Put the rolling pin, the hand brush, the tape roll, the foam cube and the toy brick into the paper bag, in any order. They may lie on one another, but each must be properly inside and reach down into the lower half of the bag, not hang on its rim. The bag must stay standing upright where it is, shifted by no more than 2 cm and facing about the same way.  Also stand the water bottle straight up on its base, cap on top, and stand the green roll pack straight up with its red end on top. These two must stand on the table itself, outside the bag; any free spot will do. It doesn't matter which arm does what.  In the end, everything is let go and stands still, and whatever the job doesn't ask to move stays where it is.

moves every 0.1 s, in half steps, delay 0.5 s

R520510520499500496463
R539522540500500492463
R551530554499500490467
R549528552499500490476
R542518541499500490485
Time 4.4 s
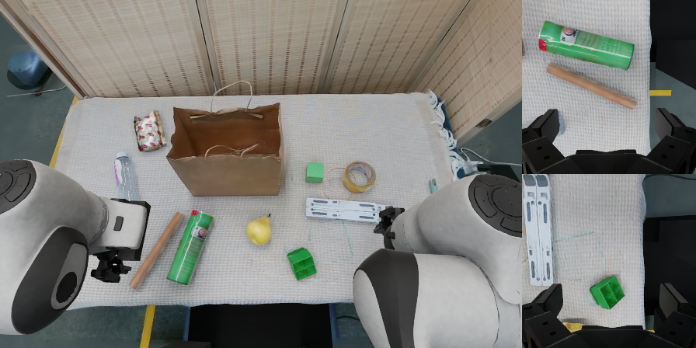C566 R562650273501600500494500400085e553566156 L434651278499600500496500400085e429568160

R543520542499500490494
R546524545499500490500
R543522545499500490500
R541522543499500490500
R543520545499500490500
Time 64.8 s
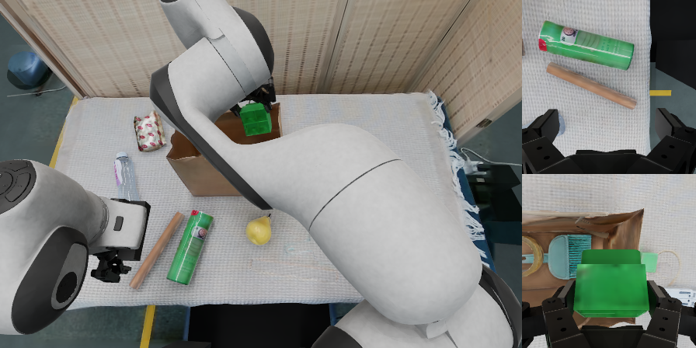C566 R497640355525596511597474502059e539579242 L434651278499600500496500400085e429568160

R503570503
R500556500
R500556500
R501562501
R501564501
R501564501
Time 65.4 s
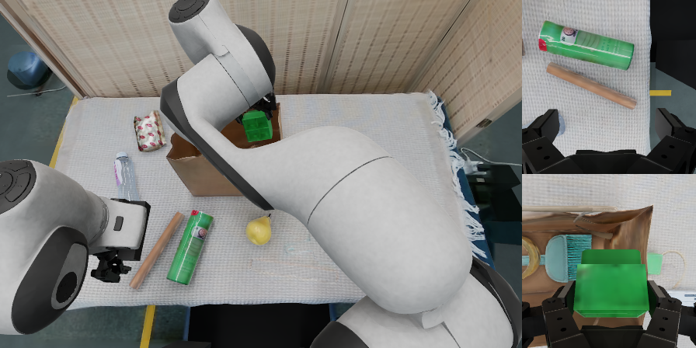C566 R498651355526596510597474502059e539580243 L434651278499600500496500400085e429568160

R501562501
R503562500
R501564501
R501564501
R500560500
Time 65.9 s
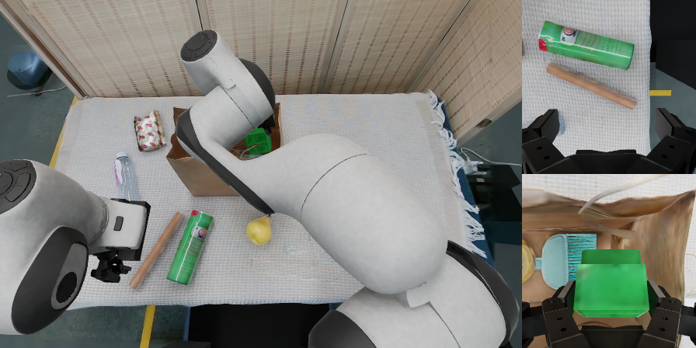C566 R498667355526596511597474502059e539582245 L434651278499600500496500400085e429568160

R501564501
R503558503
R504554502
R501534501
R503524500
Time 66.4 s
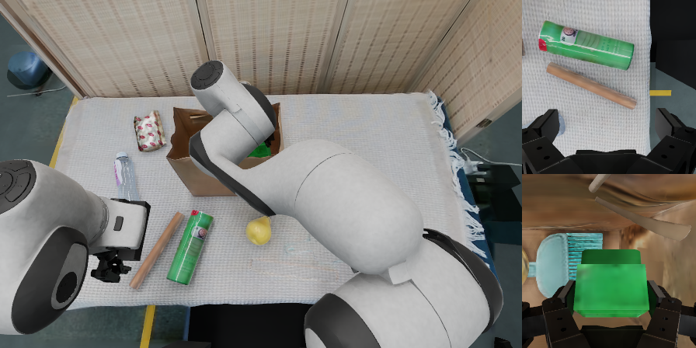C566 R498685355525596510597474502059e539586249 L434651278499600500496500400085e429568160

R503522500
R503530500
R501526501
R501516501
R503510500
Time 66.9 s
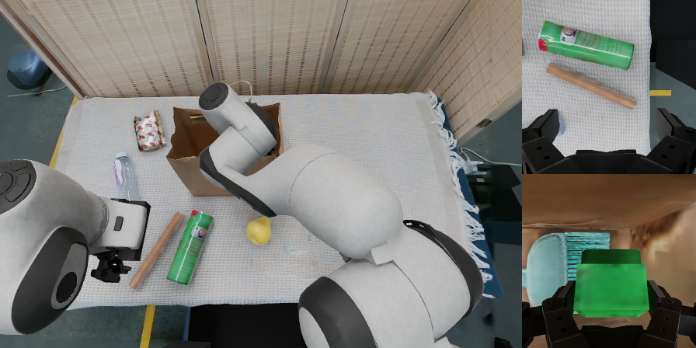C566 R499696355525596511597474502059e538590253 L434651278499600500496500400085e429568160

R503514500
R501516501
R501516501
R501508501
R500502500500500500514
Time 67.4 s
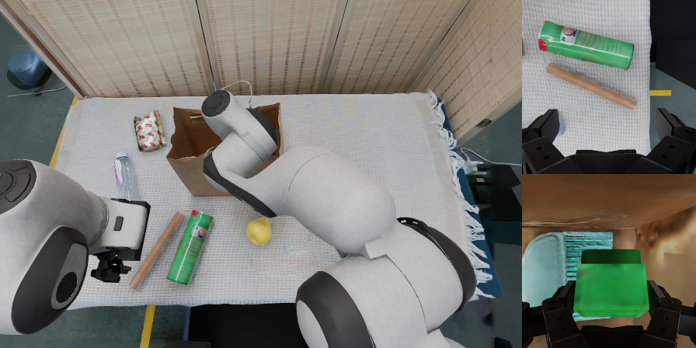C566 R500702355526596511597474502059e538592254 L434651278499600500496500400085e429568160

R500498500500500500513
R500500500500500500513
R500500500500500500507
hold
hold
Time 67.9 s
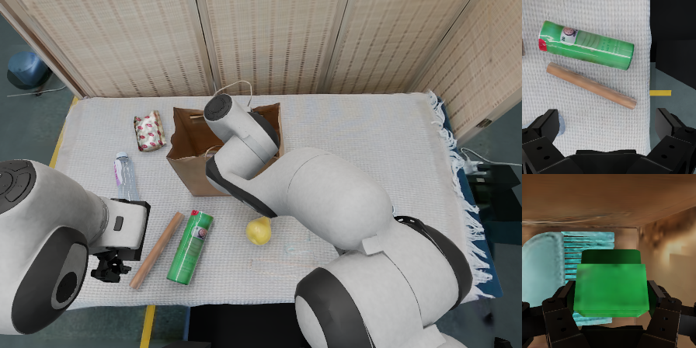C566 R500705355525596511597474502059e538593255 L434651278499600500496500400085e429568160

hold
hold
hold
hold
hold
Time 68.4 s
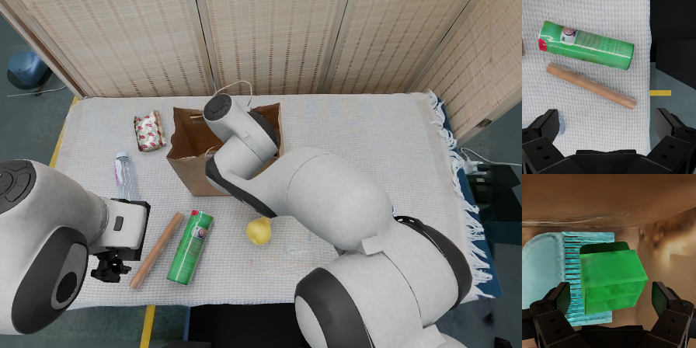C566 R500705355526596511597474502072e538592254 L434651278499600500496500400085e429568160

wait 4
R500468500
R499438499
R497406497
R496400496
R497404500
R500406500
R499406499
R497404497
R496402498
R499402499
